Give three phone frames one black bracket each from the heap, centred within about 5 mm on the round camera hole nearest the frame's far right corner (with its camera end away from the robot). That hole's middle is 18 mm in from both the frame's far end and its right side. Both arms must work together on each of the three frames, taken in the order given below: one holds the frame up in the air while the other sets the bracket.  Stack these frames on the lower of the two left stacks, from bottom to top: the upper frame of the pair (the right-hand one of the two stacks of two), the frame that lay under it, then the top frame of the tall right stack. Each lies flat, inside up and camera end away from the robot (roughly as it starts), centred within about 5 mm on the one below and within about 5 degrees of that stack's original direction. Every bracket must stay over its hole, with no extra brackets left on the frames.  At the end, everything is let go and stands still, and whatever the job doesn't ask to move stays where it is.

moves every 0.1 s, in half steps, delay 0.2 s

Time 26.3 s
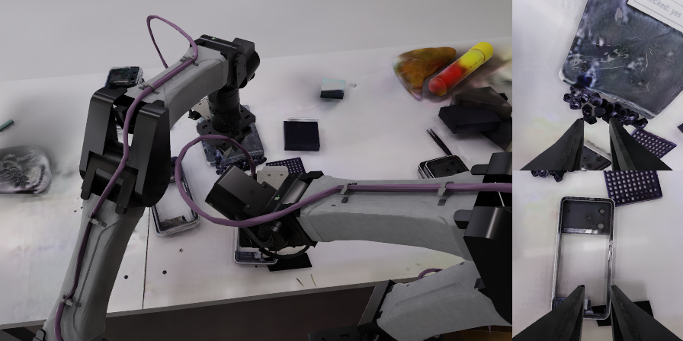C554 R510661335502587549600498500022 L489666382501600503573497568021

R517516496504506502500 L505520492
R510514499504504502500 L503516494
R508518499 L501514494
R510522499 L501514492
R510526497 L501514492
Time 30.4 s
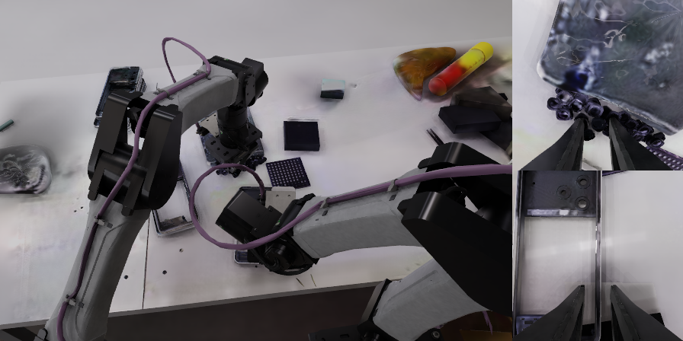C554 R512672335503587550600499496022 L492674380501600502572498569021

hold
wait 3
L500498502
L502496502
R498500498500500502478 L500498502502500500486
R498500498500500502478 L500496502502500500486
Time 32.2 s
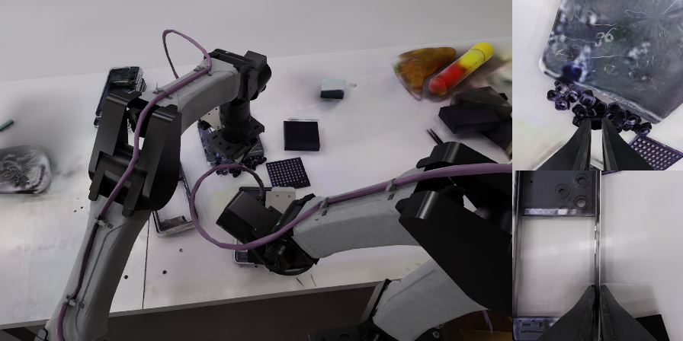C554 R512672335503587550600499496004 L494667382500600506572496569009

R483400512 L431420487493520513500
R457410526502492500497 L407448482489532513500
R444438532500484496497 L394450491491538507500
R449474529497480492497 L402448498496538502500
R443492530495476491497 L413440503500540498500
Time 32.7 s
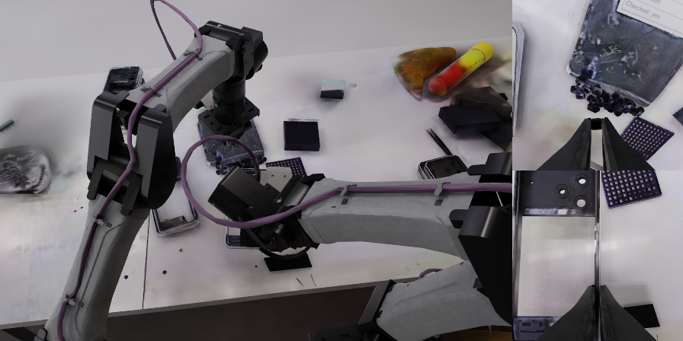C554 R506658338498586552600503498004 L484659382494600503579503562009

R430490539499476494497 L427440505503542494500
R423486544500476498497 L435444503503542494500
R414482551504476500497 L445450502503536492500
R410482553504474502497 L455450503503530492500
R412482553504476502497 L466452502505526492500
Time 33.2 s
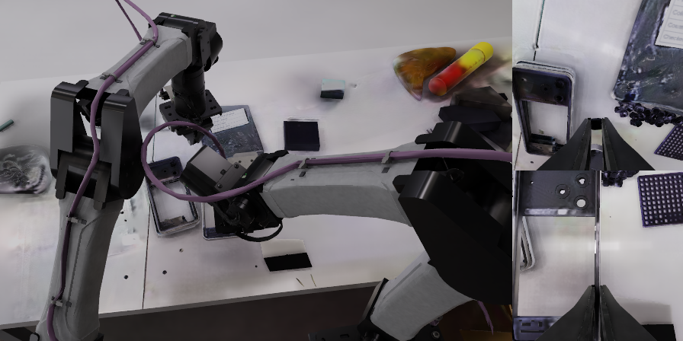C554 R494658344496588548599498512004 L468656383494600500589505545009

R418484550504476502497 L482452500505520492500
R429484543504478502497 L490452499505514492500
R438486536504482502497 L496452498507510493500
R446488533504484502497 L498454498507506495500
R455488530504488502497 L498454498507504495500
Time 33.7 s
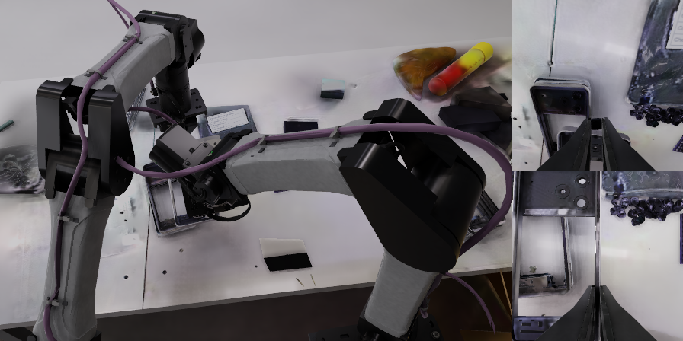C554 R480657351490588547597498525004 L464656383496600500593504537009

R467490523504492502497 L496454498507504495500
R469490523504494502497 L496458498507502495500
R472490521504494502497 L496470498
R469490523504494504497 L498488498
R469490523504494504497
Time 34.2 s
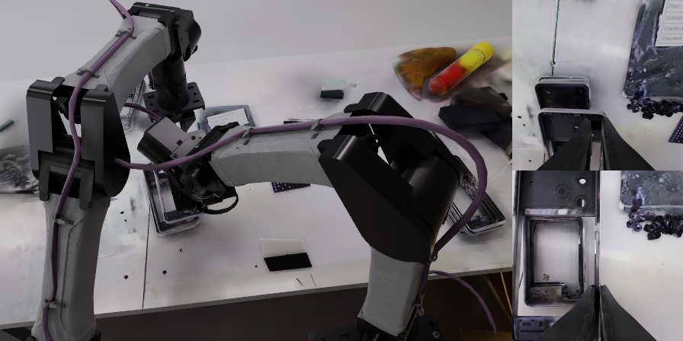C554 R476657354487588546595498530004 L464649383498600504594500535009

R469490523504494504497 L502508500
R469488523504494502497 L502506500
R474488521504496502497 L502506502
R480490518 L502506502
R486492515 L502506502
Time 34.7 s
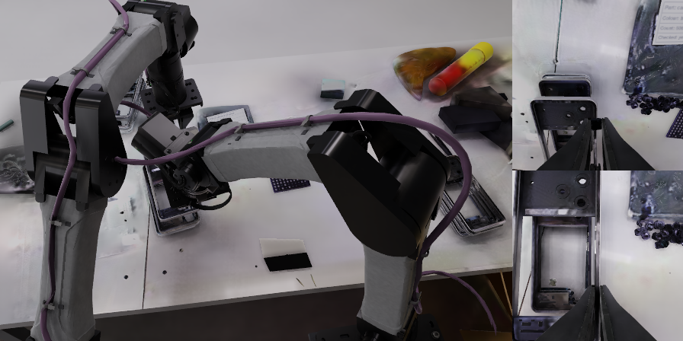C554 R472656356485588546594498533004 L464649383499600503594500535009

R489494513 L500508502
R489494513 L500508502
R489494513 L500508502
R491494511 L500508500
R495496506 L500510500
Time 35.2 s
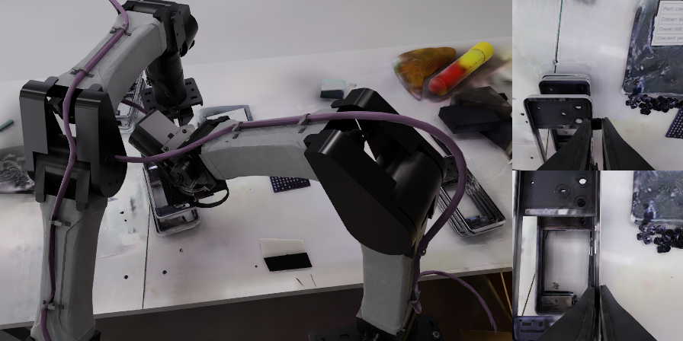C554 R471656356485587546594498533004 L464648383499600504594500535009

R498498504 L500508500
L500508500
L500504500
hold
hold
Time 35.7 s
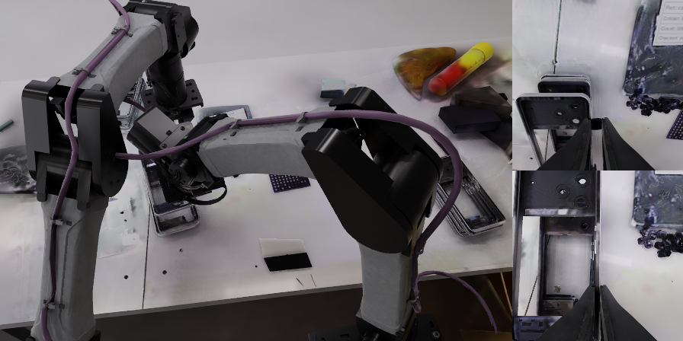C554 R471656357485587547594498534004 L464650383498600503594501535009

hold
L489504493
L475510487
L477508488
L475490493506500499500
L478472502512502497500
L482470500512502497500
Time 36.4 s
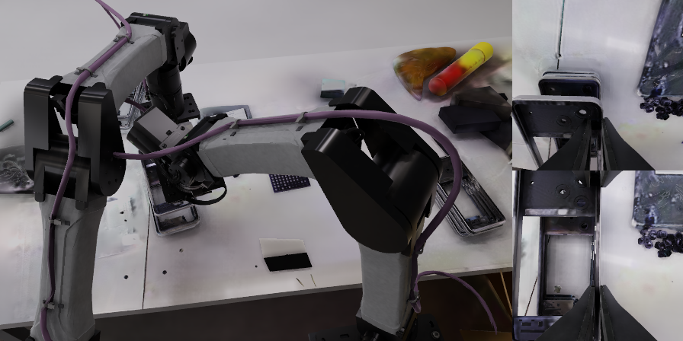C554 R471656357485587546594498534004 L461656380497600497593504536009

L486474503512502497500
L492480503510502497500
L496482504510502499500
L497482506510502499500
L497482506510502499500
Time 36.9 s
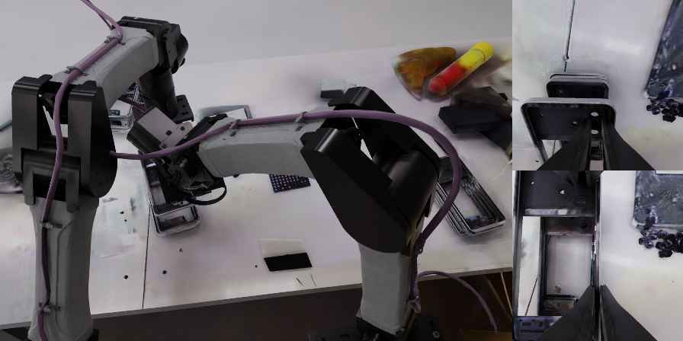C554 R471656357484587546594499534004 L459657379497600498593503536009

L498480504510502499500
L498482504508502499500
L496484504508502499500
L496486504508502499500
L498488504508502499500
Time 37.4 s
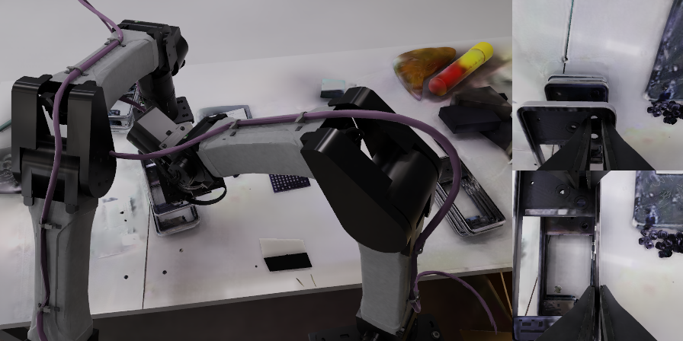C554 R471656357485587546594499534004 L459657379498600499593502536009

L496488504508502499500
L496490504506502499500
L496490504506502499500
R498496502 L496492504506502501500
L496492504506502501500
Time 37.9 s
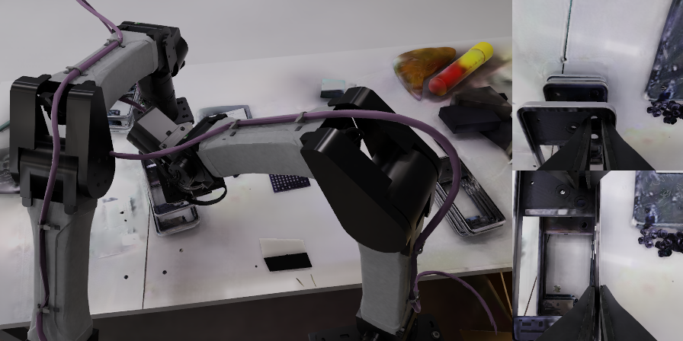C554 R471656357485587546594498534004 L459658379498600500594502535009

L496490504506500501500
R498496502 L495490506506500501500
R498496502 L495490506506502501500
R498496502 L495490506506500501500
R498496502 L495490506
R498496502 L496492504
L496492504
L496494502
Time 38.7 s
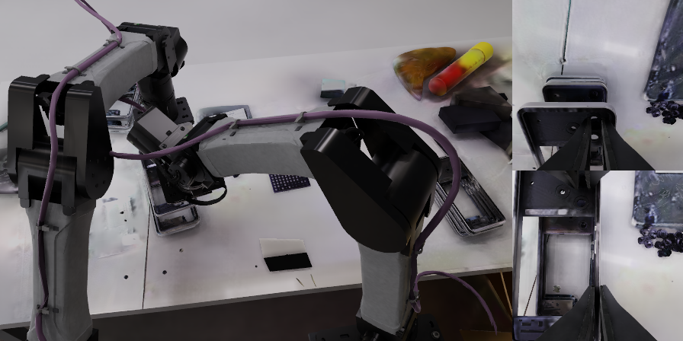C554 R471656357485587547594498534004 L459657380499600502594501535009

L498496500
hold
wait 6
L500498498500500500507
L500498498500500498507
L500498498500500498505
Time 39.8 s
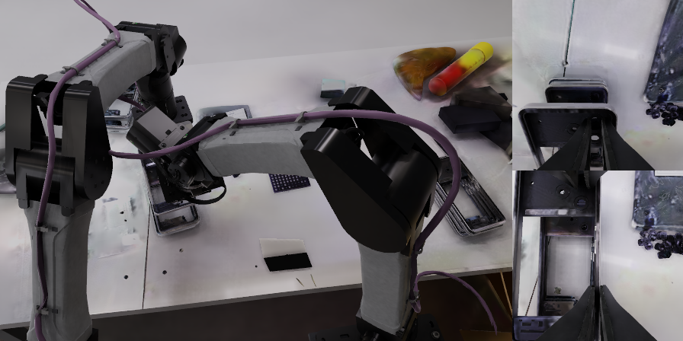C554 R471656358485587547594498534004 L459657380498600503594501535010

hold
hold
L502502496
L502494498498502500507
L504482498498502498507
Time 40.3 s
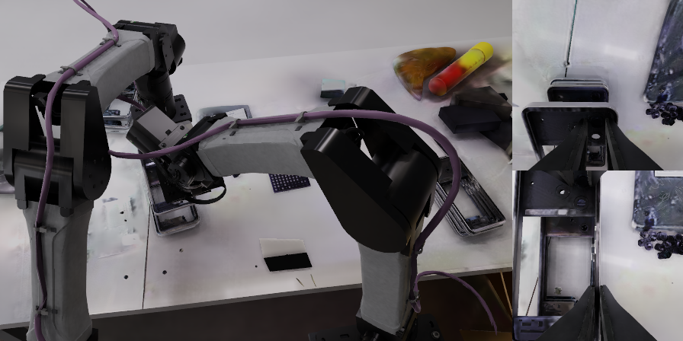C554 R471655358485587547594498534004 L458656380498600503593501535015

R499510488 L504474500
R496520479 L504468502
R498526482 L504478500
R502532484 L504488496
R507534489 L503496494
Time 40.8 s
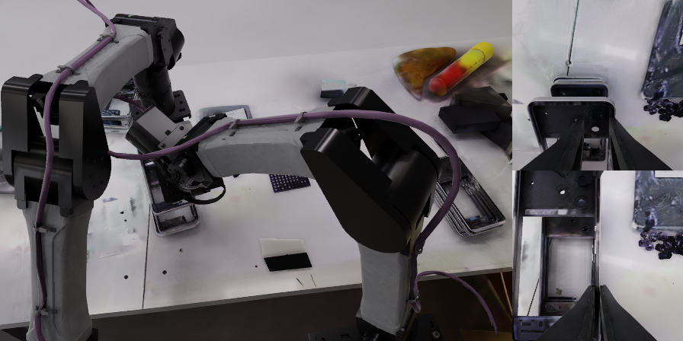C554 R470656357484586548594499534004 L458653380498600504594501535021

R509534493 L504496498
R509544493 L504496500
R509550493 L504496500
R509550491 L504498500
R511552491496502496497
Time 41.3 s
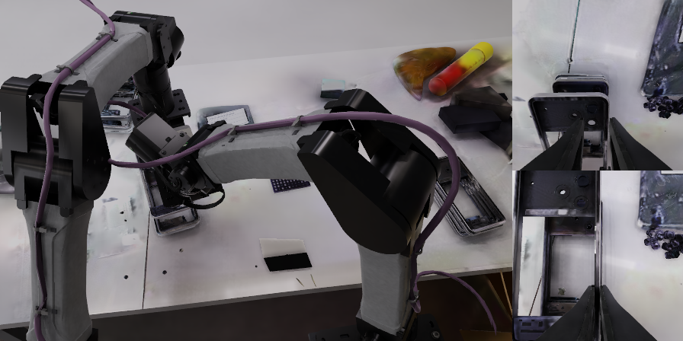C554 R469657357482586548594501534004 L458652380498600503594501535021

R511550491496502496497
R511552491497502494497
R511548491495502493497
R511544491495500493497
R513540489495500493497
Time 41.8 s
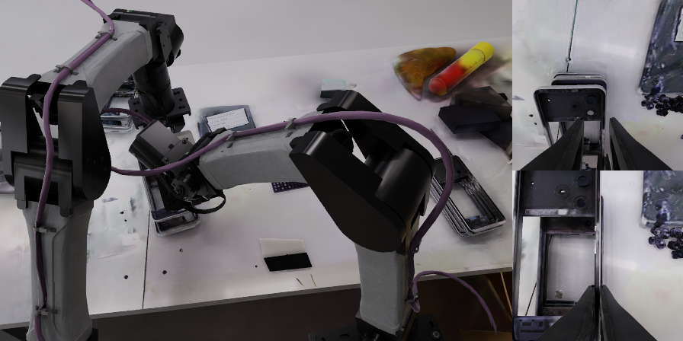C554 R469661357482585549594501533004 L459652380499600503594500535021

R513540489495500493497
R513540489495500493497
R513540489495500491497
R513542489495500491497
R515542489495500491497
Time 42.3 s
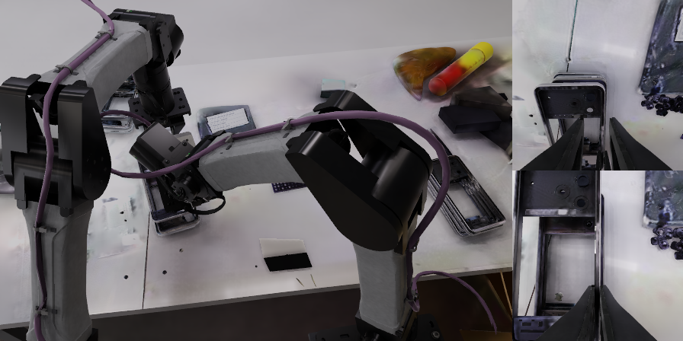C554 R469662357481585549594502533004 L459652380499600503594500535021

R515540489495500491497
R515540488495500491497
R515540488495500491497
R515540488495500491497
R515538488495500491497
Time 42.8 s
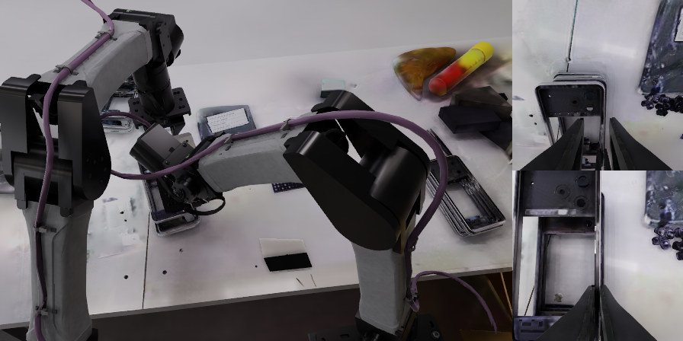C554 R469662357481585549594502533004 L459652380499600503594500535021

R515538489495500491497
R515538489495500491497
R513532489495500491497
R509518493
R502504498
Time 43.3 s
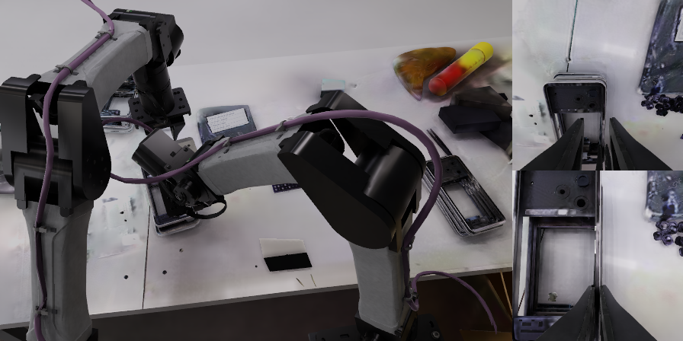C554 R471667356484587547594499533004 L459652380499600503594500535021

hold
hold
R500500498500500500519
R500500498500500500519
R500500498500500500514
hold
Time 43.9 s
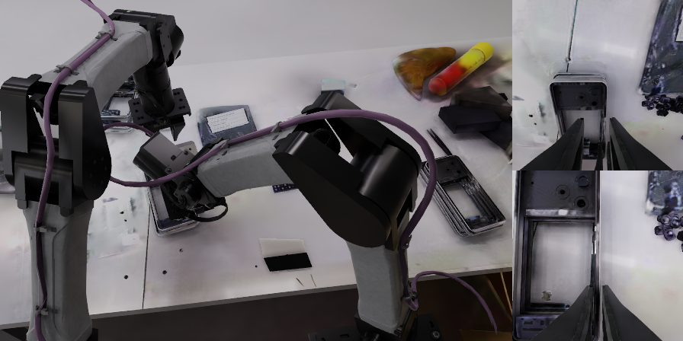C554 R470667356484587547594499534021 L459652380499600502594500535021

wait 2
R498486502502500504500
R496474504503500506500
R493460505507500509500
R489446509509500513500
R497424510514500518500
R507408511516500522500
R537424508514500516500
R562446506511502511500
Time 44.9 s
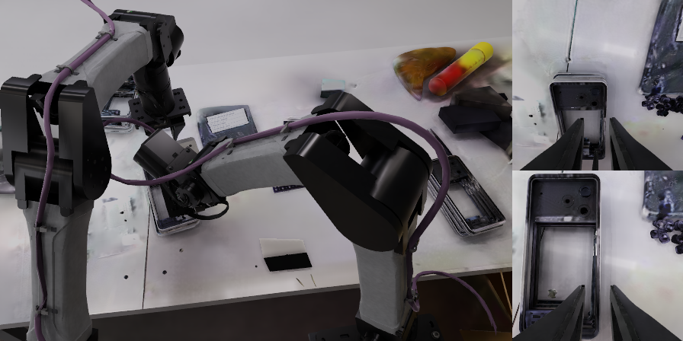C554 R471661355480584550594502533022 L459652380499600502594500535021

R580470504508500505500
R560480506
R552478505506496505500
R552476503505494507500
R570478499503496506500
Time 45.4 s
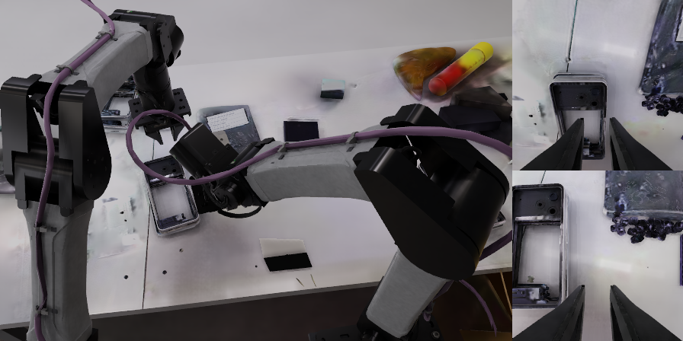C554 R485657355481582554595502531022 L459652380499600502594500535021

R550478501503496506500
R546478501503492506500
R553482497503492506500
R573484493503492506500
R551482497503492506500
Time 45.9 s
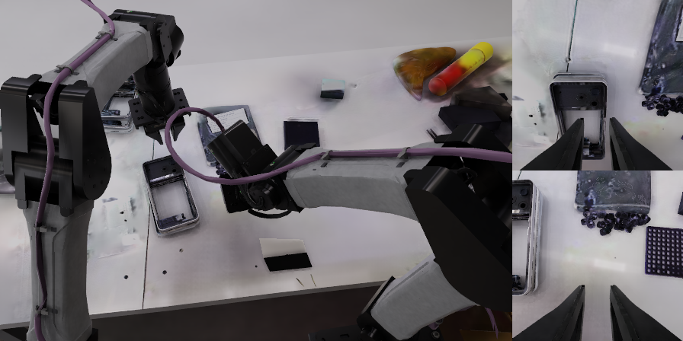C554 R499656354482582555596502529022 L459652380499600502594500535021

R547482497503490506500
R553486495502490504500
R571490491502490504500
R551488493502490502500
R547490491502488502500 L512504503
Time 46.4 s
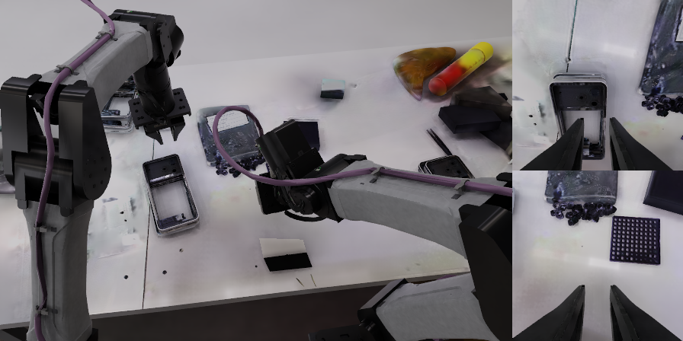C554 R515655354483580557596502526022 L459652380499600502594500535021

R551492489500486502500 L524510504
R572494487500490502500 L536514506500502500500
R552492487500488502500 L532510505
R544494484500484502500 L552514507502504498500
R550496485500484502500 L565518511502504496500
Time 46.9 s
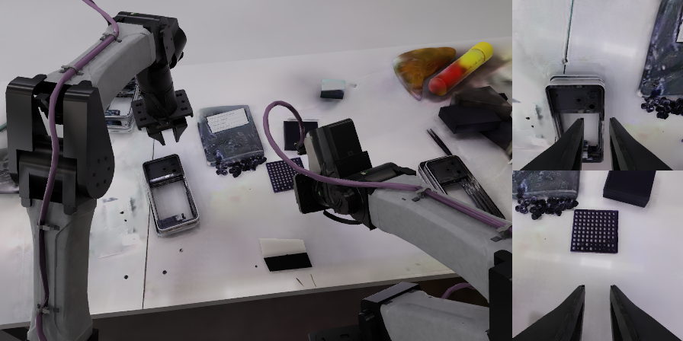C554 R531654354485580558597501523022 L461654380499600501594501534021

R566496485500486504500 L577526512501504494500
R544494486502484504500 L563520509
R538492486502480504500 L564520507501502494500
R542494486502480504500 L568518507
R562492486504484504500 L579522510501502494500
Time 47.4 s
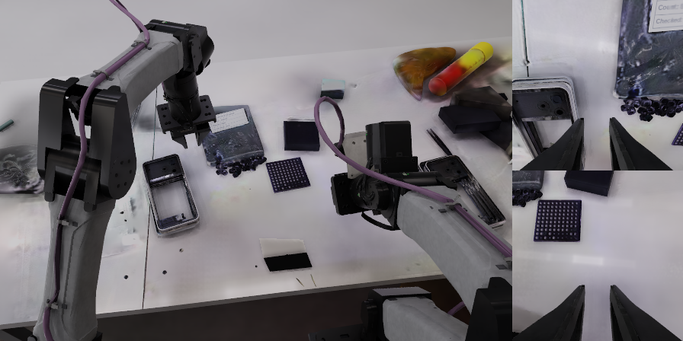C554 R544655352486581557597501523022 L471659382500600501596500529021

R539490492504482504500 L566520507499502494500
R533486493506480505500 L557520498497500494500
R538484498508478505500 L543518490
R562476502510484505500 L543518492498498496500
R543472508512482503500 L535516496
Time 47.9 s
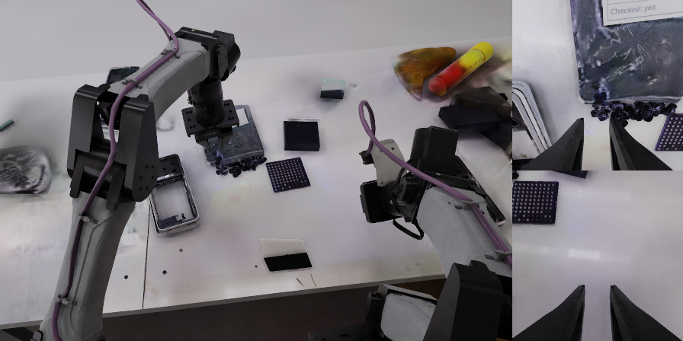C554 R558657348486583555598502522022 L482663384502600502596498527021

R539472508512480503500 L537518494
R546474507512480503500 L535522490
R566474505512484505500 L533526489
R546474507512484503500 L528524487
R541472508514482503500 L521516488
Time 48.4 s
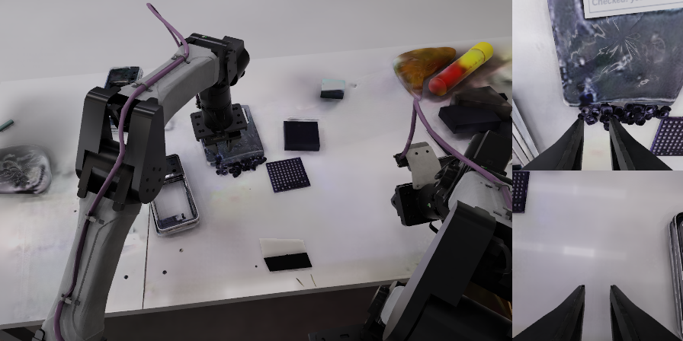C554 R573657347487583554598502522022 L486667384502600503596497527021

R548474507514484503500 L515512489
R568476505514488505500 L511510489
R550476507514488503500 L509510487
R539478508514486503500 L509508489
R535480508514488503500 L507506491
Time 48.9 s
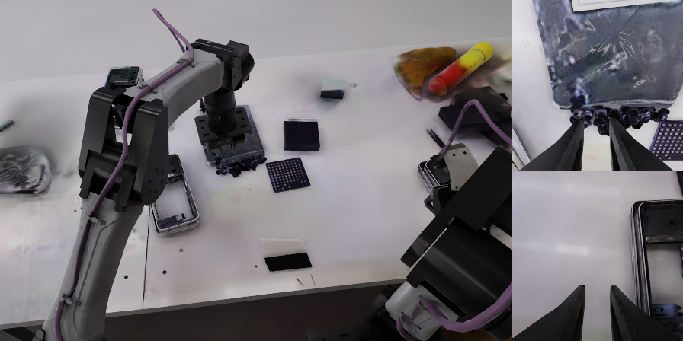C554 R588656346487583555598501522022 L487668383503600503596497527021

R539482508512490505500 L505504494
R540482506512492503500
R529480509512490503500
R515478510514492505500
R503486508511492507500
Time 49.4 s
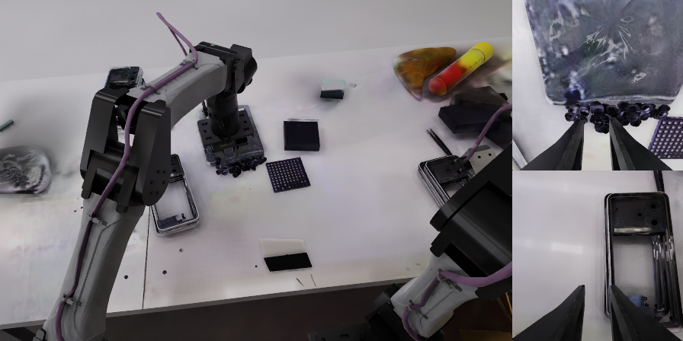C554 R597657346487582555597499525022 L488669382503600502596496528021

R497492510511494507500
R497496510511494507500
R499498510511496507500
R501500510511496507500
R501500510512496505500
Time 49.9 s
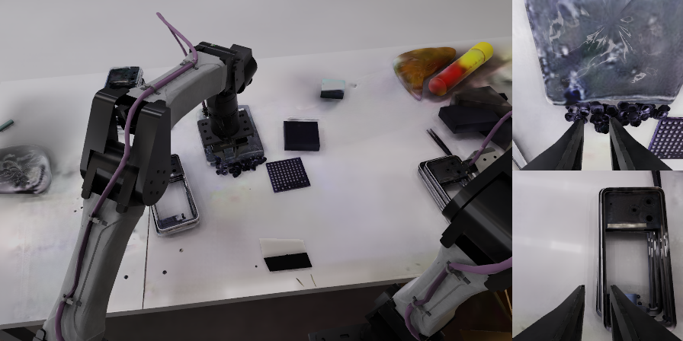C554 R599659345485583554596500526022 L488669382503600502596496528021

R499496510512496505500
R495492510514496505500
R493490507511496507500
R489490507511496507500
R487490507511496509500
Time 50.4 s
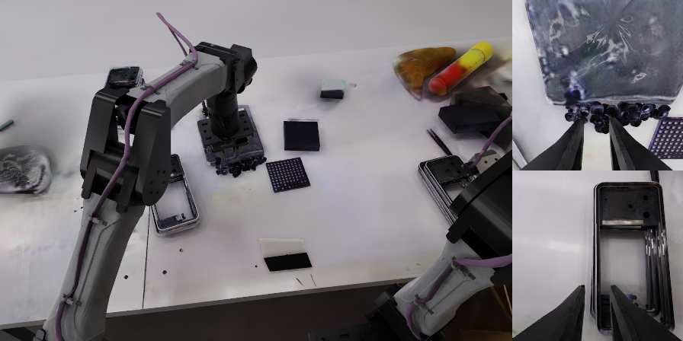C554 R600660346486582555596498526022 L488669382503600502596496528021

R487490507511496509500
R489490507509496509500
R489494505505498507500
R494496503
R496496502
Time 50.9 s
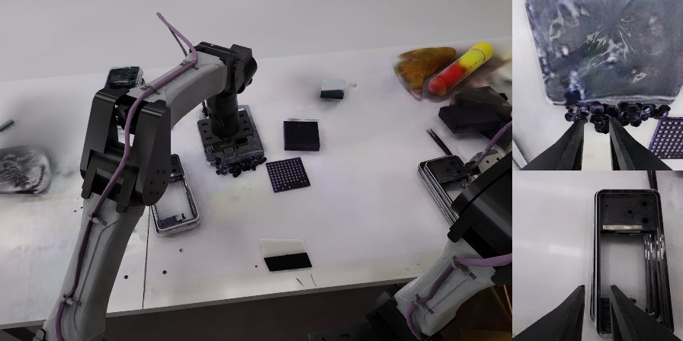C554 R599659347483580558596500528022 L488669382503600502596496528021

hold
hold
hold
hold
hold
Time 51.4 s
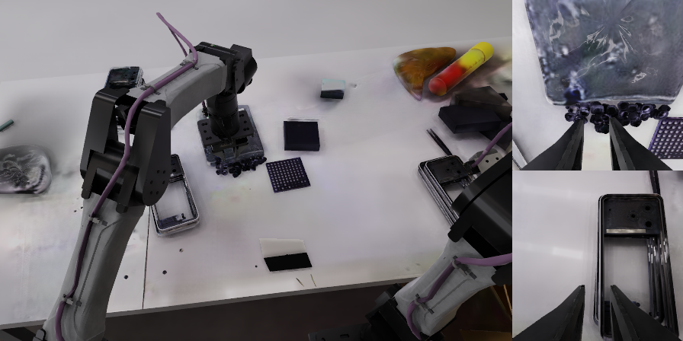C554 R599659347482579559596501528022 L488669382503600502596496528021

R506502499 L502504498
R508508497 L506508497
R508514497 L506512497
R508520497 L508512499
R506522499 L508514501
R504524498 L506514501
R502522498 L506512503
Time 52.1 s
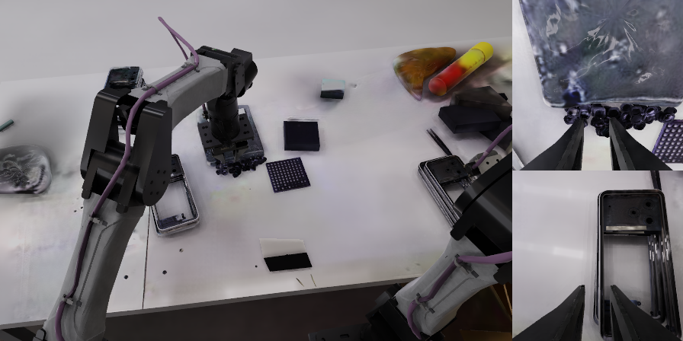C554 R599660346482579558596502527022 L489671381503600501596497528021

R502520498 L504510500
R504516498 L506506503
R504514498 L504506500
R502514498 L504504500
R500514498 L504506500
